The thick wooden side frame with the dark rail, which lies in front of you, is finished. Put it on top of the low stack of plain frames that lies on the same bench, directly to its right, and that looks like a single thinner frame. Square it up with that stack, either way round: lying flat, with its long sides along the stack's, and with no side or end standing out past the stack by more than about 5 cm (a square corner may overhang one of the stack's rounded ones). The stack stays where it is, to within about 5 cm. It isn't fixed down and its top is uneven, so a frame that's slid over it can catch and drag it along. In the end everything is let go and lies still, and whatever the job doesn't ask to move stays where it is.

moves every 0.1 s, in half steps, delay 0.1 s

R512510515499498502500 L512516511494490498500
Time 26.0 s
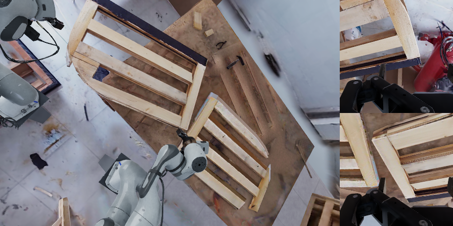C563 R650751256530588537422500563088e543708150 L476749395531587539422500563088e394708268

R523522527 L525534524488478497500
R535534545496496502500 L536544536485474497500
R540536548496494502500 L536542536485472497500
R529522536 L523524523491480496500
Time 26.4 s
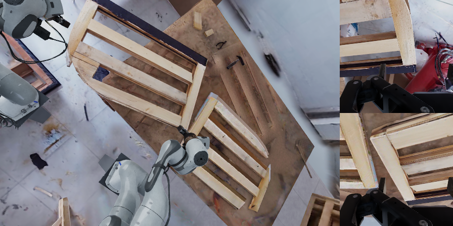C563 R655757262529589536421501562088e550700155 L481756400527590535414507550088e400699274

R530522534498496503500 L523524520492482497500
R529526539496496502500 L523530523489478495500
R535532545496496502500 L526534527489480498500
R537532546496496502500 L529532529489480498500
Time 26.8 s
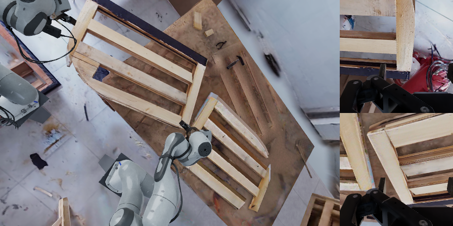C563 R662763270526590534420501559088e560691164 L486763404525592532407513535088e408692281

R534530542496494502500 L527530525488478497500
R534528542496494502500 L525530524488480497500
R537534546498496503500 L528532526489480498500
R538532547498496503500 L528532526488478497500
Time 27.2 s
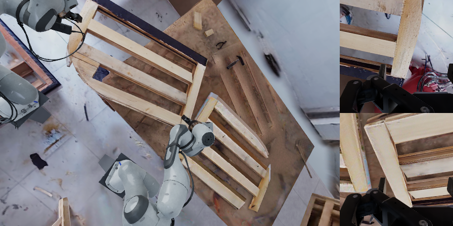C563 R668769278524591532418502557088e571684174 L491769408522593528404517521088e416686290

R536530543496496502500 L528530523489480498500
R538532544496496502500 L527532528489480498500
R537532546496494502500 L528532526488476497500
R536532543498494503500 L527532525488478497500
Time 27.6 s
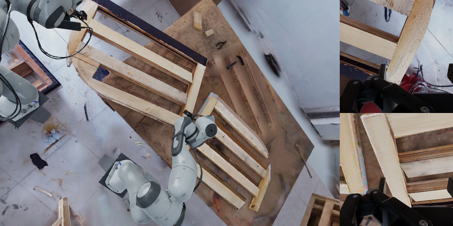C563 R675776287522593530416502555088e582681187 L496776413520595523402520504088e424682300

R536532543498496503500 L527532528489480498500
R537532546496496502500 L528530526489478495500
R536530543496496502500 L528530523489480495500
R537532546496496502500 L527532525488480497500
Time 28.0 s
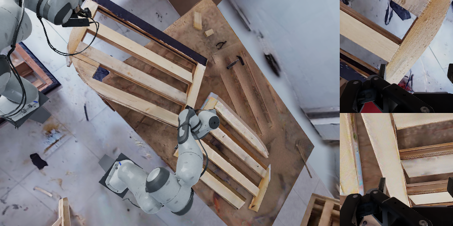C563 R682783295519594529414501551088e591681199 L502783418519597518404522485088e431680311

R538532544496494502500 L528532526488478497500
R534532542496494502500 L528530526489480498500
R535534545498496503500 L528532526489480498500
R538532544498496503500 L528532526488478497500
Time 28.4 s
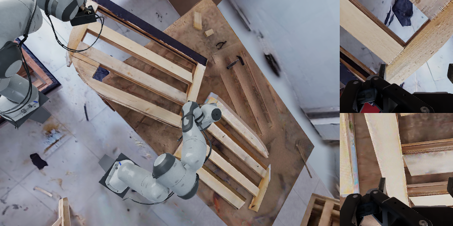C563 R690790305517595526412502548088e600684212 L507790423519597512408522469088e438681322

R534530542495496504500 L528532523488480497500
R535532545495496504500 L527532525488480497500
R537530546495494504500 L529532524488478497500
R536530543496494502500 L528530523488480497500
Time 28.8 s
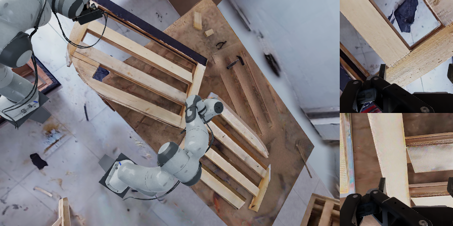C563 R697797314514596524411501546088e607689224 L512797428520598507415521452088e444683332

R538534544496496502500 L529534524488480497500
R535534545498496503500 L529532524487478494500
R534532542497496505500 L527530525489480495500
R537532542495496504500 L527532525488480497500
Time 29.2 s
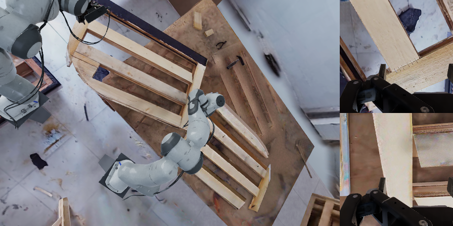C563 R704804323512597522410501543088e615697234 L518804433522598502424518437088e449686341

R537534546495494504500 L529532524488476497500
R533534544496494502500 L528532523488480497500
R534540539496496502500 L527540520488480497500
R531542537496496502500 L527542518486476496500
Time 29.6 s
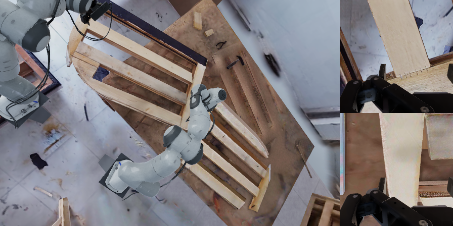C563 R712813332509598519408501539088e623709243 L524812438525597496437513423088e455692351

R526538534496496502500 L523538515488480497500
R521542523496496502500 L519538510491482496500
R513540513496496502500 L516534506491482496500
R509538511 L513536502492484497500
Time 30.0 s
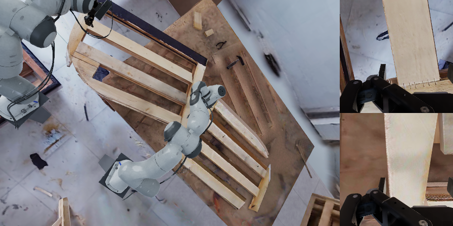C563 R716822338507598517407500537088e629719249 L528821441528596492451507413088e459697358

R509530511499498502500 L512528503494488498500
R506520509 L512520501494490498500
R504516505499498502500 L509516501494490498500
R502516501 L507516500495492497500
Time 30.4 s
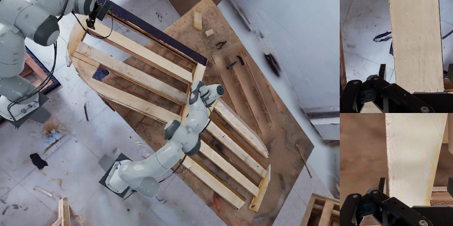C563 R717828340506599516407500536088e631725251 L530827441530595490459503409088e461700361

R502514501 L504514501497494498500
R502512501497498501500 L504514501497494498500
R502512501 L506514499497494498500
R501514503 L507514500497494498500
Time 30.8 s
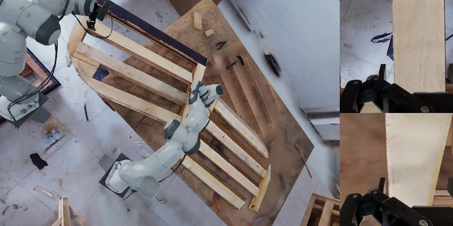C563 R717830340505599515406500535088e632727252 L530829440531594488463501407088e461702362

R502508501 L504508501
L503502502
L503498502
hold
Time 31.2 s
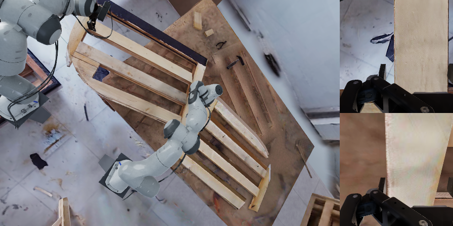C563 R718832340505599514406500535088e632728252 L531831440532594488465500406088e462703363

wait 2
R502498494 L503500488
R500494486 L507498476
R499496487 L506500480
R498500496 L503500492
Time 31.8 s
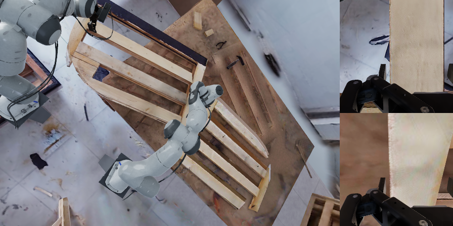C563 R718831338505599514406500535088e632727252 L532831438532594488465500406088e462702363

R499508502 L499506502
R502512501 L500510500
R502514501 L503514499
R502516501 L504518501
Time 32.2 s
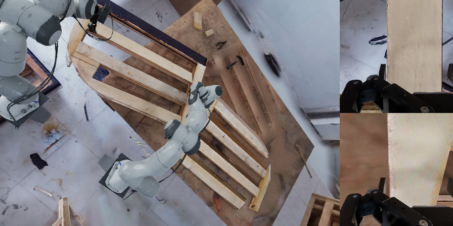C563 R718833338505599514406500535088e632728252 L532832437532594488466499406088e462702363

R501522503 L507524500
R502524504 L507526500
R502518504 L506518499
R502514501 L503512499
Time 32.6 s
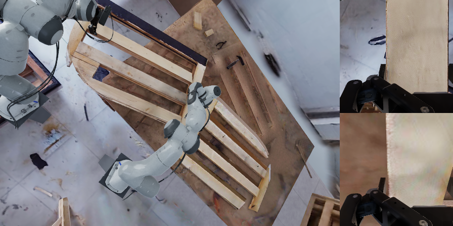C563 R718837339505599514406500535088e633730252 L533837437532594488466499406088e464704364

R502510501 L502510501
R501514503 L503516499
R501514503 L504516501
R501508503502498501460 L504508501502500501460
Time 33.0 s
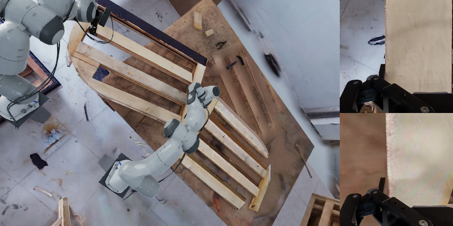C563 R718840339505599514406500535088e634732253 L533840437532594488466499406088e464706366

R502500501502500501460 L502500501502500501460
R500498500500500500460 L500498500500500500460
R504500498500500500460 L499500497500500500460
R504500498500500500460 L499500497500500500460
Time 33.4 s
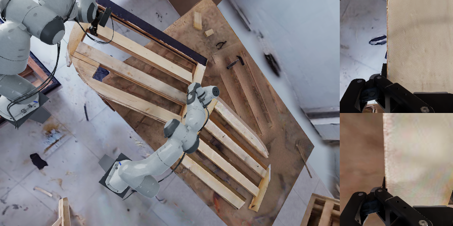C563 R718841339504599515406499534079e634732253 L534840437532594488466500406082e465706366

R504500498500500500460 L499500497500500500460
R504500498
R504500498
R504500498
R504500498
R504496498 L499498497
R504494498 L498494499
R504492498 L498492499
R503490499 L498490499
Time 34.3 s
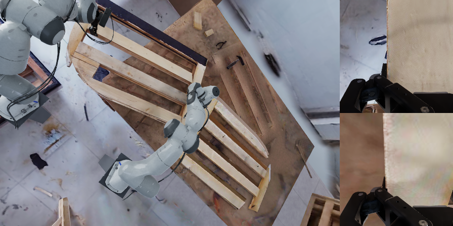C563 R718841339504599514406499534080e634732253 L534840437532594488466500406082e465706366

R501490498 L499490502
R501490498 L499490502
R501490498 L501490503
R501490498 L501490503
R501490498 L501490503
R501490498 L501490503
R501490498 L501490503
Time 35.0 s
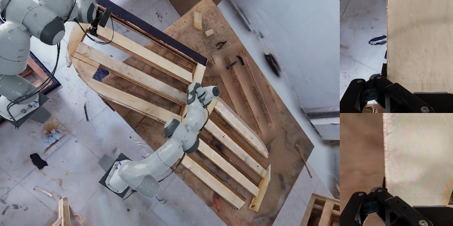C563 R718841339504599514406499534080e634732253 L534840436532594488466500406082e465706365

R502490501 L499490504
R502490504 L499492504
R502490504 L498492506
R502490504 L498492506
R502492504 L498492506
R502492504 L500492507
R502488504 L500488507
R502484504 L500486507
R502484504 L500484507
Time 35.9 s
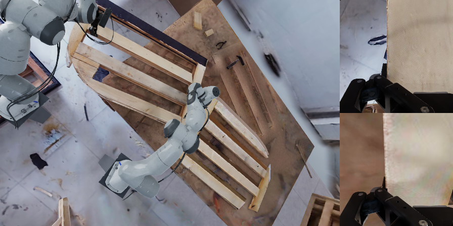C563 R717841338504599514406499534080e634732253 L534840436532594488466500406082e465706365

R504482505 L500482507
R506482506 L502484508
R506484506 L503486509
R506484506 L503488509
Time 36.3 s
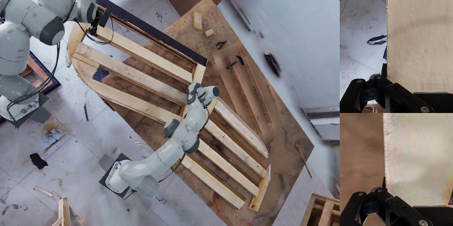C563 R717840338504599514406499534080e634731253 L533839435532594487466499406082e465705365

R506486506 L503488509
R506486506 L503488509
R506484506 L503488509
R507484507 L503488509
R507484507 L503488509
R506484509 L503488509
R506484509 L503488509
R506484509 L503488509
R506484509 L503488509
R506484509 L503488509
R506482509 L503486509
R506480509 L503482509
R507478507 L503480509
R506476506 L503480509
R506478506 L503482509
R506480506 L503482509
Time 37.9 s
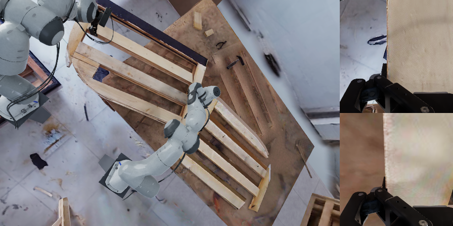C563 R717839338504599514406499534080e634731253 L533838435532594488466499406082e464705364

R504480508 L502482508
R504478508 L502480508
R504476508 L503480509
R506476506 L503480509
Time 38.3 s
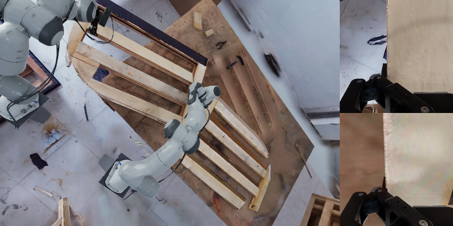C563 R717838338504599514406499534080e633730252 L533837435532594488466499406082e464704364

R506478506 L503480509
R506478506 L503480509
R504478508 L502480511
R504476508 L503480509
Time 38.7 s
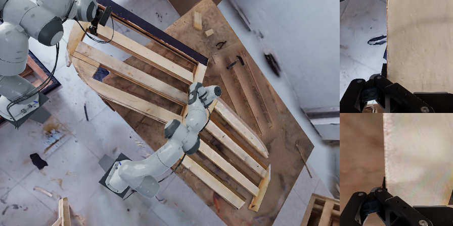C563 R717836338504599514406499534080e633730252 L533836435532594488466499406082e464704363

R506480506 L503482509
R506482506 L502486508
R506486506 L502488508
R504486508 L503488509
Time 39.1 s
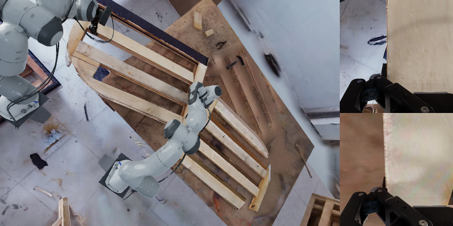C563 R717835338503599513406499534080e633729252 L533835435532594487466499406082e464703363

R504484508 L502488511
R504484508 L502486511
R504484508 L502486511
R506484509 L505486511
R507484507 L505488511
R507484507 L505488511
R507484507 L505488511
R507484507 L505488511
R506484509 L505488511
R506476509 L505484511
R506466509501500496490 L505482511
R504454508 L503478509501500496490
R503448507502500494490 L503476509
R504446505502500494490 L503474509499500494490
R506446506 L503474509500500493490
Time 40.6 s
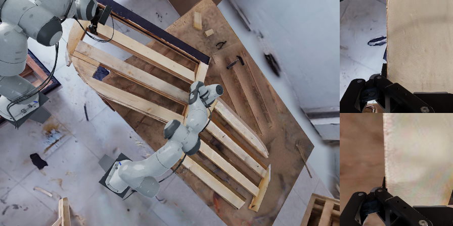C563 R717829338505599513406501534080e631726251 L533833436533594487466499406082e463702362

R506444509500500493490 L504474508500500493490
R504448508 L503474509
R504462505 L505478511
R507468504 L506480509501500496490
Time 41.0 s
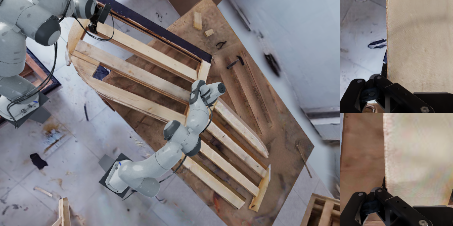C563 R717821339508599512406503534080e629722250 L533830435535593486466499406082e462701362

R506470506501500496490 L506482509
R504466508 L505482511
R506466509 L505480511
R507472507 L505480511501500496490
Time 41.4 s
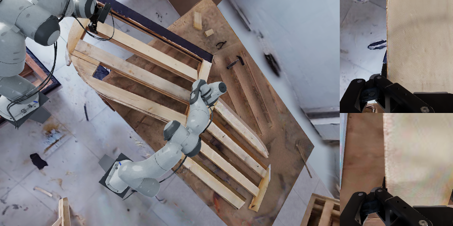C563 R717819338509599512406504534080e629720250 L533830435535592486465499406082e461701362

R506472506 L506482509
R506470506501500496490 L506482509
R506468509 L507482512
R506476509 L507484512
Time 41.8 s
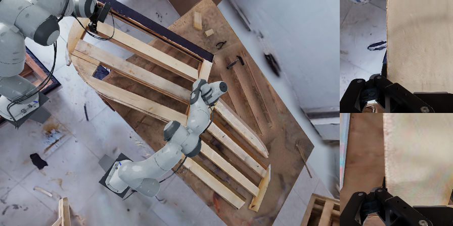C563 R717816338509599511406505534080e628719250 L533828435536592485465498406082e461701361

R507484507 L505486511
R506486506 L505486511
R507484507 L505486511
R507484507 L507486512
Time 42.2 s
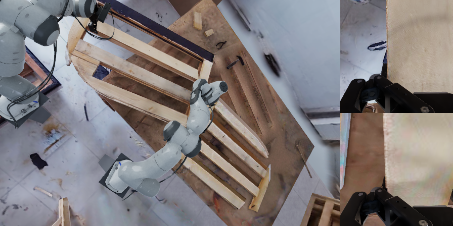C563 R717815338510599511406505534080e628719249 L533828435536592485465498406082e461701361

R507484507 L507486512
R507484507 L507486512
R507484507 L507486512
R507484507 L507486512
R507484507 L507486512
R507484507 L507486512
R507484507 L507486512
R507484507 L507486512
R508484506 L508486510
R509484504 L509486508
R513484499 L513486506
R515484496 L517486504
R519484489 L522486500
R522484486502502497490 L526486498502500497490
R523484479 L529486495
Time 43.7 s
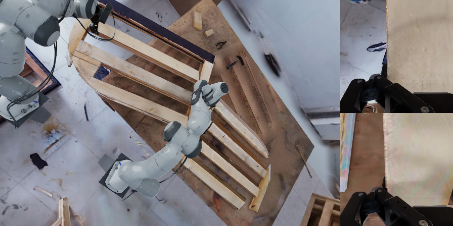C563 R719815335509599511406505535080e628718248 L536828433536592485465498406082e462701361

R525484476 L533486493502500497490
R529484471502502497490 L537486491502502497490
R533484469502502497490 L541486489
R534484467502504497490 L544486488
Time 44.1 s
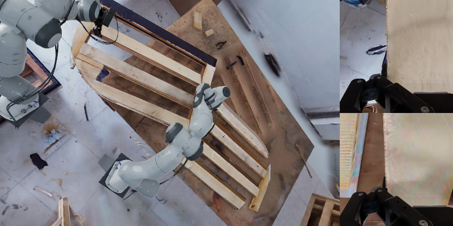C563 R722815329510599510407505536080e629716246 L540828430536592484463498407082e463701360

R535484466505504496490 L544486488502502497490
R534484463505504496490 L545486487
R534484463503504495490 L545488487502502497490
R535482466 L543490485
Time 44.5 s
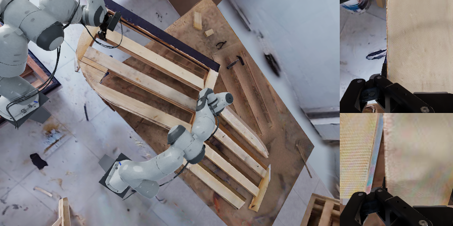C563 R727815320510599511408505538080e631714243 L548828425536592484461499408082e465701359

R535482468502502497490 L545488487501502498490
R535484466 L547486488
R536482464502502497490 L547486488
R533482464502502497490 L545488487501502498490
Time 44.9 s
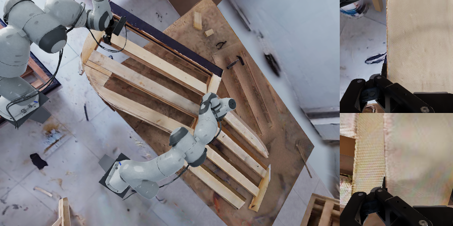C563 R734815310510599510409505540080e633713239 L557828419536592483459499409082e469702357

R532482466502502497490 L545488487
R534484467505502496490 L544488488502502497490
R535482466503502495490 L546488485
R536482464502502497490 L546488485501502498490
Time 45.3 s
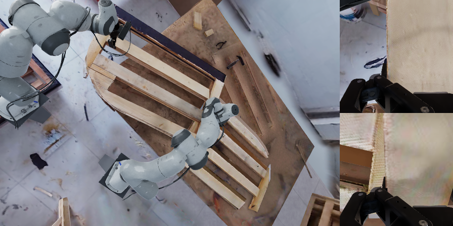C563 R739815301511599510410505542080e634712236 L565828413536592482457499410082e472703356

R536482464502502497490 L546488485
R535482466502502497490 L548486486501502498490
R537482467502502497490 L546488485
R535482466 L546490485499502497490
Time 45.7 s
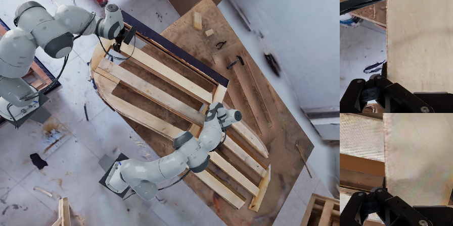C563 R744815292511599510410505544080e636712234 L572828408535592481455499411082e475704355

R535482466502502497490 L546488485
R537482467 L548488486502502497490
R537482467502502497490 L546486485
R538484465 L547488483501502498490
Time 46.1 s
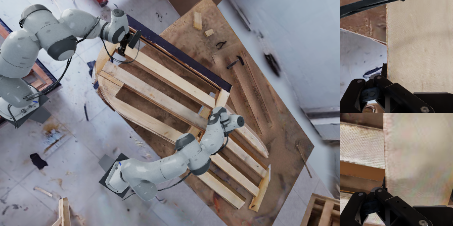C563 R750815282511599509411506546080e638712230 L581828402535592481453499412082e479707354

R536484464502502497490 L549488484
R536484464502502497490 L549488484
R537482467502502497490 L547488483499500497490
R538482468 L547488483499500497490
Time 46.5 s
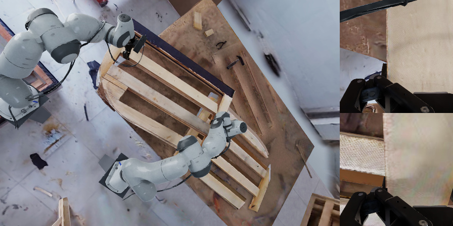C563 R755815272511599509413505548080e641713227 L589828397534592480451499413082e482709353

R537482467502502497490 L549488484499502497490
R538482465 L549486484
R536482464502502497490 L547486483501502498490
R538482465 L548488482
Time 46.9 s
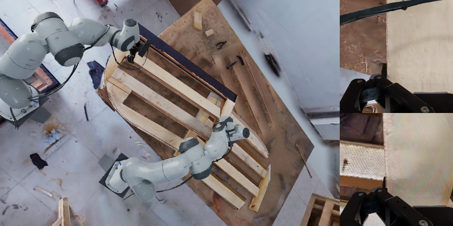C563 R760815265512599509413506550080e643714225 L596828392534592479450499414082e486712352

R538484465502502497490 L547488483501502498490
R538482465 L547490483
R538482465502502497490 L547488483
R536482464 L548488482499502497490
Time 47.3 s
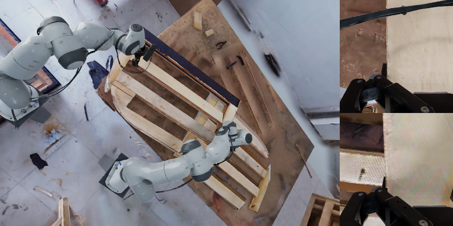C563 R766815254512599509415506552080e646716222 L605828385533592479448499415082e490715350

R536482464502502497490 L550488483
R536482464502502497490 L550488483
R538482465502502497490 L548488482499502497490
R538482465 L548486482
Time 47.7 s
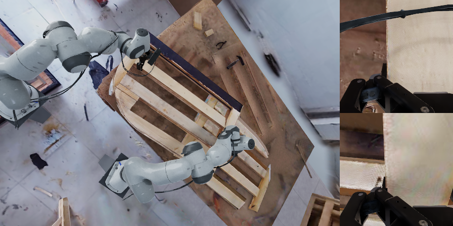C563 R770815246512599509416506553080e649718219 L612828381533592478446499416082e494719348

R538482465501502498490 L548488482
R538482465 L548488482501502498490
R537484462502502497490 L550488483
R535484461502504497490 L552488484
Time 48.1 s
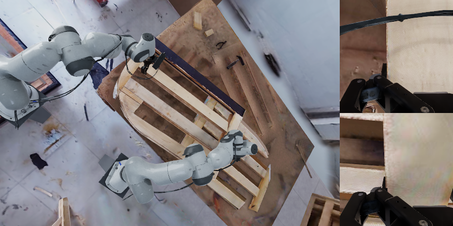C563 R777815237512599509417505555080e652722215 L621828374532592477444499417082e498724346

R534482463 L550490483499502497490
R536482464 L548490482
R536482464501502498490 L550488483499502497490
R536482464502502497490 L548486482
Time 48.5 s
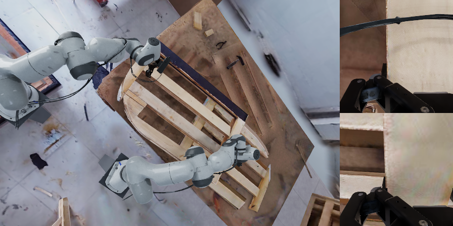C563 R781815229512599508418505557080e655726212 L628829369532592476442499418082e502730344

R533482464502502497490 L547486483
R532484471 L542490487499500497490
R529488474501502498490 L538494489
R522488488 L526492498499500497490
